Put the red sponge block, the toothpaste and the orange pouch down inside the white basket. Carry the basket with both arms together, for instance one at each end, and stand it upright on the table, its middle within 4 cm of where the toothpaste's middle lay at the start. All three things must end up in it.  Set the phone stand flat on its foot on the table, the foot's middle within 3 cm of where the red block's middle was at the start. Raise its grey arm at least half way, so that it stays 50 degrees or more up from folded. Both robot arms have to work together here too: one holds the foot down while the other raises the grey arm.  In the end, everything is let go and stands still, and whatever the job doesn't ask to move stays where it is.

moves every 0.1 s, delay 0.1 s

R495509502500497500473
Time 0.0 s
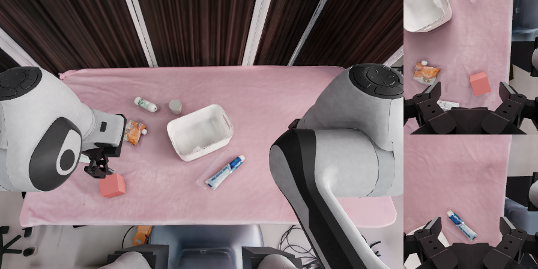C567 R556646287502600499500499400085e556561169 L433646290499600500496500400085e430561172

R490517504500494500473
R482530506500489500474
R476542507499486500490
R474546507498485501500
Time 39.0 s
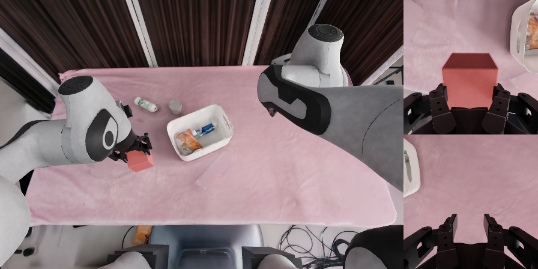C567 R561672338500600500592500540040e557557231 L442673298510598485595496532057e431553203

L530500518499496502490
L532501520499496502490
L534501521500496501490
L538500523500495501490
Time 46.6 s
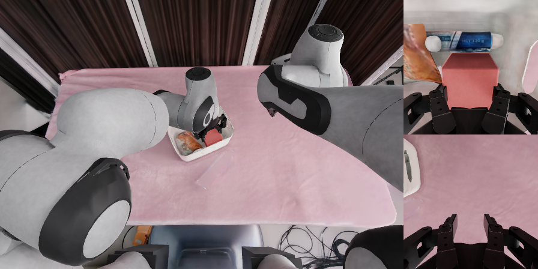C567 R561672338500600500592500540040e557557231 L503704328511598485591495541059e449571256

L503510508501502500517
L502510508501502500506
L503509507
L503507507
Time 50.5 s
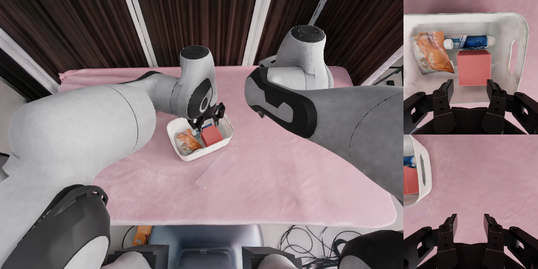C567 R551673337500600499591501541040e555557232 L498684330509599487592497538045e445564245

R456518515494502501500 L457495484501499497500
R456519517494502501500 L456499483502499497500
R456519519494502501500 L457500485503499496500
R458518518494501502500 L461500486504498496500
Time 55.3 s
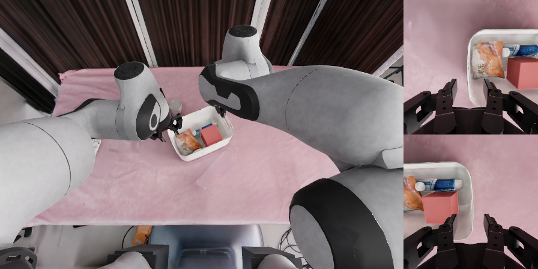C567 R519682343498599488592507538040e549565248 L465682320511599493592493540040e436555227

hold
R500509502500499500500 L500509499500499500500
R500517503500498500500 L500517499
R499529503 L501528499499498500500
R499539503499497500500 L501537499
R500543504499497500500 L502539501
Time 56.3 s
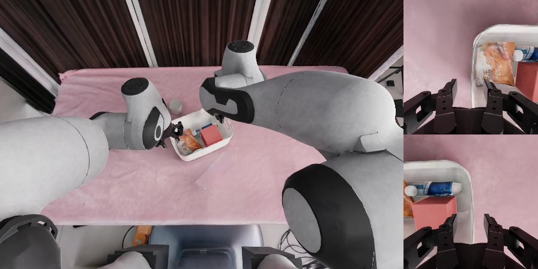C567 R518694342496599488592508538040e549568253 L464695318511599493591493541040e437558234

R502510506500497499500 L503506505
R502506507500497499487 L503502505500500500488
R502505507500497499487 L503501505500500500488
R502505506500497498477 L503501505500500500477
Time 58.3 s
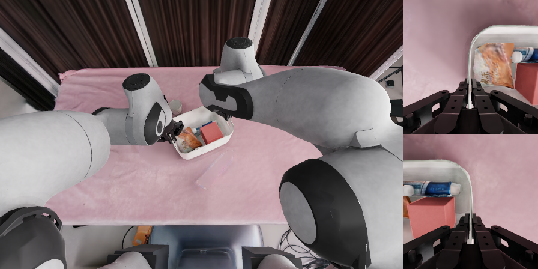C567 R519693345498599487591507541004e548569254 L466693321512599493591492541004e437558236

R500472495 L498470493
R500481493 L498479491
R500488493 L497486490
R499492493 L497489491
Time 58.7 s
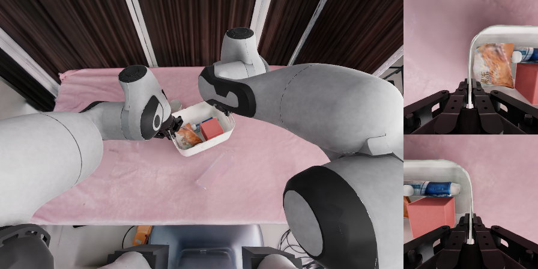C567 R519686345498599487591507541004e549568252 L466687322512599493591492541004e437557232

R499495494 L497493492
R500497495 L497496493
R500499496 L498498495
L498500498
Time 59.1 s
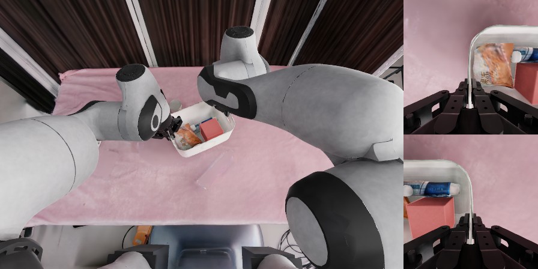C567 R518684344499599487591506542004e549567250 L465685320512599493590492542004e436556229

R501501501
R501502502 L498501502
R501502503 L498501503
R500501504 L498501503
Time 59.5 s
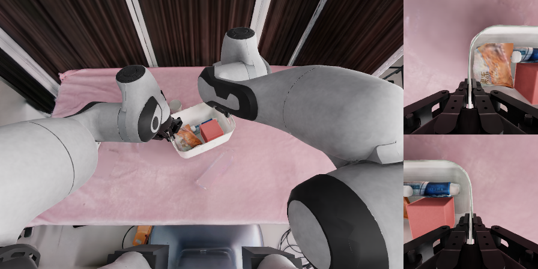C567 R519684343498599487591507541004e549566249 L466684319512599493591492542004e436556228

R501500504 L498501503
R501500504 L499501502
R501500503 L499502502
R501500503 L499502501
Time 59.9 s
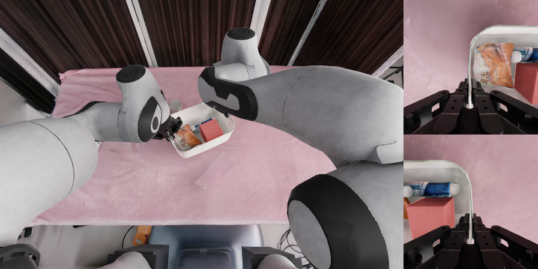C567 R518685343498599488591507540004e549566249 L465684319511599493591493541004e436556228

R501500502 L499502501
R501500502 L499502501
R505500497 L503502495
R508500492 L506502490
R517500479 L514502478
R524500467 L521502467
R521498469 L518500469
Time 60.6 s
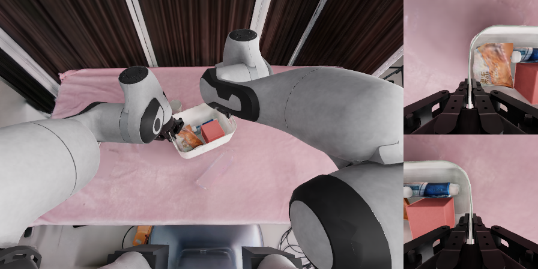C567 R520685342498599488592507539004e550565248 L467685318511599493591493542004e437555227

R523496464 L520498464
R524494461500499500496 L521496461
R523494461 L521496461501500499496
R526494458 L524497457
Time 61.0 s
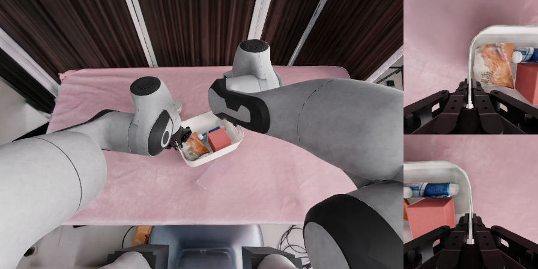C567 R527686333498599487592507538004e551562242 L474685310509599492591495541004e437555223

R528494456 L526497455
R524494463 L522498461
R525494461 L523498460
R526495460 L524498459500500498496
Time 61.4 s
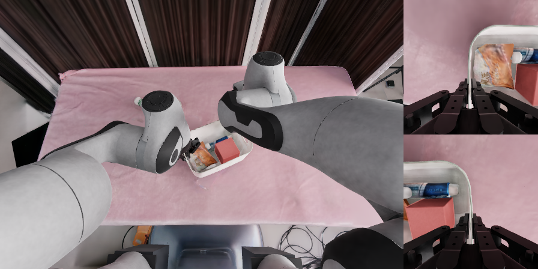C567 R534686322498599487593507537004e553558233 L480685300508599493592495540004e438554216

R526500460501498501496 L524503459
R525503463 L523507461
R518503472 L516507470
R512507480 L511512477
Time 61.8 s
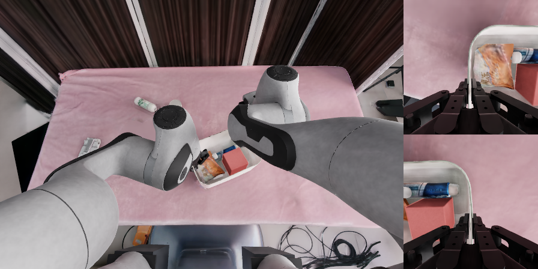C567 R542688311498599487593507536004e553555225 L488686289508599493592495539004e438553212

R508510486501497501496 L507514483500499497496
R505508491501497501496 L505513487500498497496
R505509494 L505514489500498497496
R505510496 L505515492499498498496
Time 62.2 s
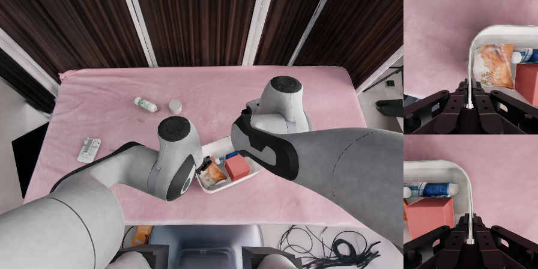C567 R543690308498599488593506536005e554555224 L489689286508599494592494538004e438553211

R505511498 L505516493499498498496
R505510499 L505515494498498498496
R504511500 L505516494498498498496
R504512501499497501496 L504516495498498498496
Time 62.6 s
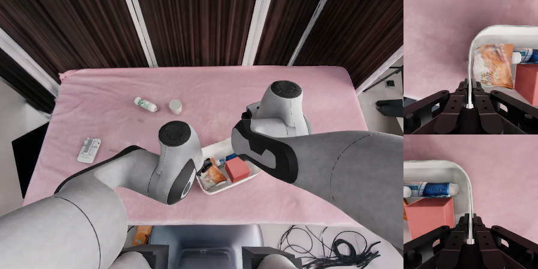C567 R543692307498599488593506536004e554555224 L489691286508600495592494538004e439553212

R504513502499497501496 L504516495498498498496
R504513502499497501496 L504516495498498498496
R504513502499497501496 L504515495498498498496
R504510501499497501496 L504513496498498498496
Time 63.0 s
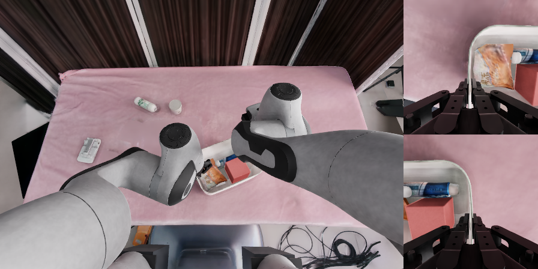C567 R543694307498599488593506536004e554555225 L489693286508600495592494538004e440553214

R504508501499497501496 L504511496498498498496
R504506502499497501496 L504509496498498498496
R504505502500497501496 L504508496498498498496
R504505502500497501496 L504508496498498498496
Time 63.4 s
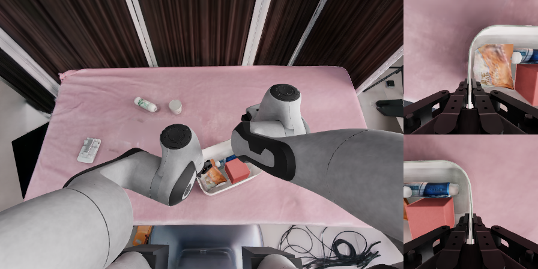C567 R543695307498599488593506536004e554555226 L489694286508600495592494538004e440554215

R503505502 L503507496498498498496
R502504502 L501506497498499498496
R500502502 L499504499
R499502501 L498502500
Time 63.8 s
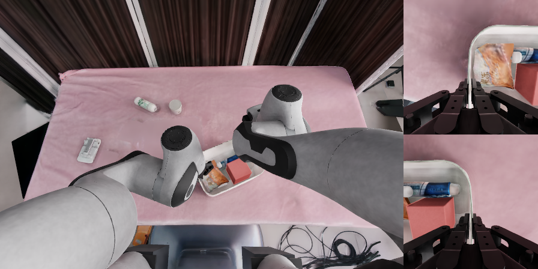C567 R544696307498599488592507538004e554556227 L491696284511599493591493540004e441554216

R499502501 L497501501
R499502501 L497501501
R499502501 L498501500
R499502501 L498501500
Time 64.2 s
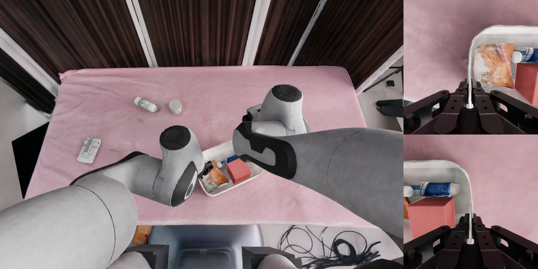C567 R544696307497599488592507538004e554556227 L491696285511599493591492540004e441554217

R499502501 L498501500
R499502501 L498501500
R499502501 L498500500
R499502501 L498500500
R499502501 L498500500
R499502501 L498500500
R499502501500500500534 L498500500500500501534
R499502501500500500534 L498500500500500501534
R499502501500500500534 L498500500500500501534
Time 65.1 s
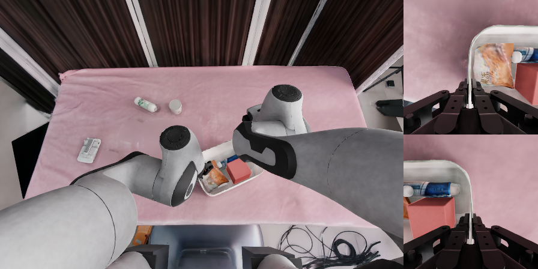C567 R544696308497599489592507538010e554556227 L490696284511599493591493540009e441554217

R497502497498499500522 L500499501500500500523
R494502495497498500509 L504497502500501500511
R492501495498498500500 L505496503
R493500496 L505496503
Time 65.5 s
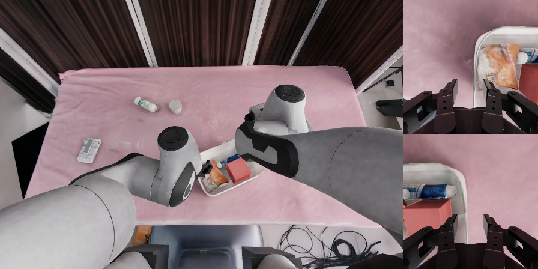C567 R546696309497599489593507537038e554556228 L489697284510599493591493541038e441554217

R494499497 L505496503
R496498498 L504497503
R498498498 L503498502
R500498500
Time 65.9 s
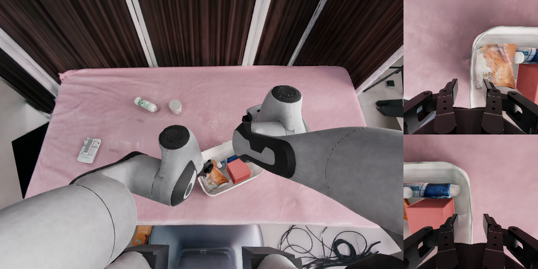C567 R544697308497599488592507538038e554556228 L490696284511599493591493540038e441554217

R501498501
R501488502 L498490500
R501479503 L497478501
R499459504 L486459506501501500519
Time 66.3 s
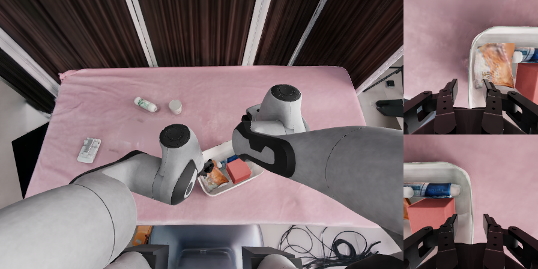C567 R544696308497599487592507538038e554556227 L491695284511599491592494540038e440554215

R498441503 L475441510502501500519
R490440497 L459450514503503501518
R482447491 L449465515504505501507
R475459485 L444483513503506501500
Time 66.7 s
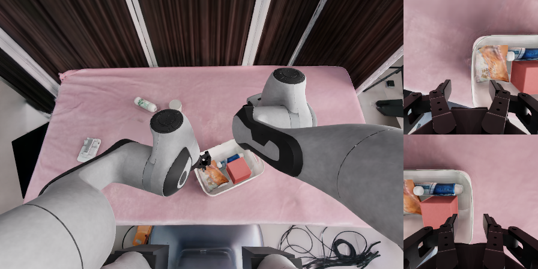C567 R542682310498599486592507540038e553554221 L484681289511599492593493536056e436553207

R478475484 L455497507502505501500
R476485482 L456506505501505502500
R474491481501503500500 L456508505501505502500
R471493478501503500500 L452508507502506502500
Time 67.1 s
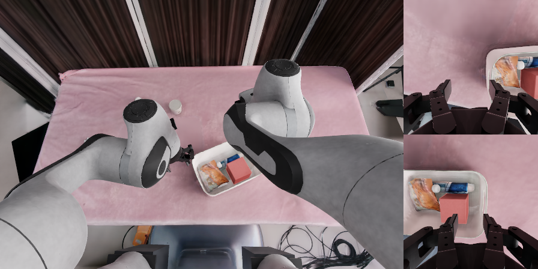C567 R535675308498599487591507541038e552553214 L473680292510599492595493531056e434553203

R476494479501503500500 L459507506502504501500
R476492478501503500500 L457508507501504501500
R476491477501503501500 L456508508502505501500
R473491475502503501500 L452510510502506502500
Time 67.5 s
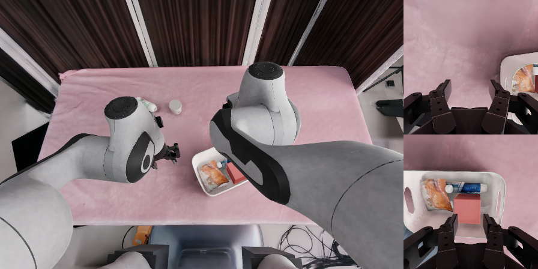C567 R527675305498599486591507541038e551553212 L461681295508599492596494526056e433553204

R479492478502503500500 L460510508501505501500
R478492477502504500500 L460511509501505501500
R477492476502504500500 L458513511501505501500
R474492476502504500500 L454514513501506502500
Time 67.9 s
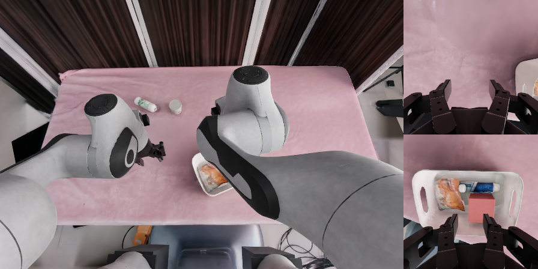C567 R518673301498599486591508541038e551553210 L449682297507599492598494520056e432553205

R480493478502503500500 L462512513501504501500
R479492478502503500500 L461512515501504501500
R479492478502503500500 L459512517501505501500
R476492477502503500500 L454512519502506502500
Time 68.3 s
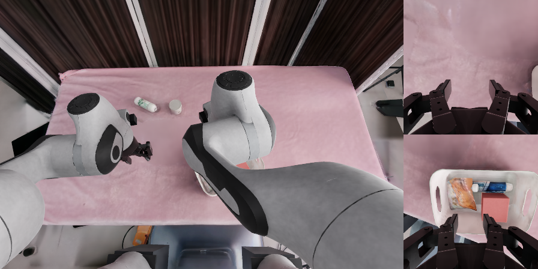C567 R510672297498599486591507541038e550553208 L437684299506599492599495515056e431553208

R481493479502503500500 L461511517501505502500
R480492479502504500500 L460512517501505502500
R478492479502504500500 L459512518501506502500
R475491479502504501500 L454513519501506502500
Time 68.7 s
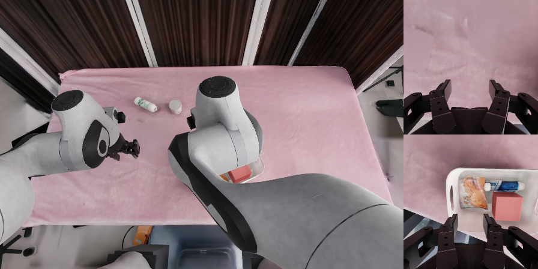C567 R501670292498599486591507541038e549553205 L424686303505600492600496509056e429553213

R480492482502503501500 L461512517501505501500
R489493487502503500500 L459513517501505501500
R498494492502503500500 L457513517501505502500
R503494495501504500500 L453514519501506502500
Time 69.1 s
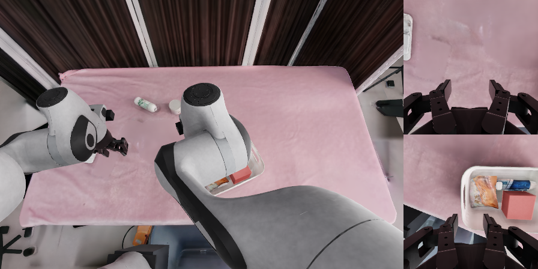C567 R495670288498599487591507541038e549553204 L413688306504600492600496503056e427554219

R504495496501504501500 L460512516501505502500
R504495496501504501500 L459516517501505502500
R504495496501503501500 L458518517501506502500
R505495496501503500500 L454521518501507502500
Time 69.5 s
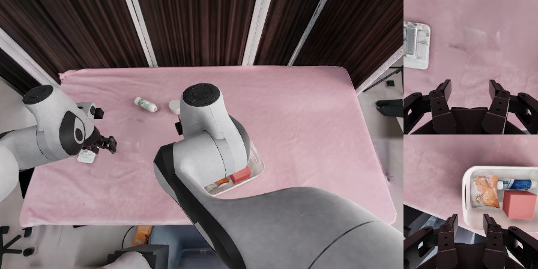C567 R495669288498599487591507540038e549553203 L402690310503600493600496497056e425555225

R505497497 L461519515500505502500
R505499497 L460522515500505502500
R504501498 L460525516501505502500
R503502499 L458527518501506502500
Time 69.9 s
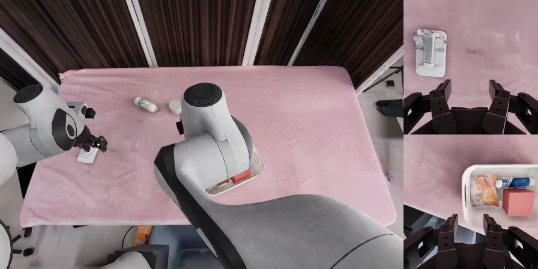C567 R496668287498599487592507538038e549553201 L391694313502600492600497491056e423557233

R501502500 L464525515501504502500
R499502501 L468525514501504501500
R498501502 L473523513501503501500
R498501502 L476520513501503501500
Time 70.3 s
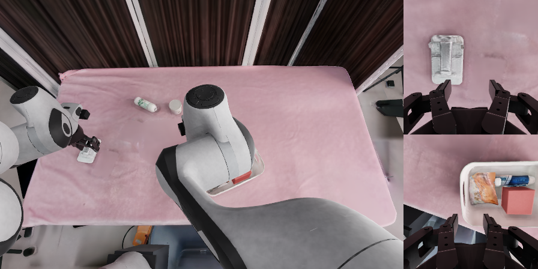C567 R497668287498599487592507538038e549553201 L381700315500600491599499485056e420561240

R498501502 L479518512
R498501502 L482515511
R498501502 L484514509502501500500
R498501502 L486512508
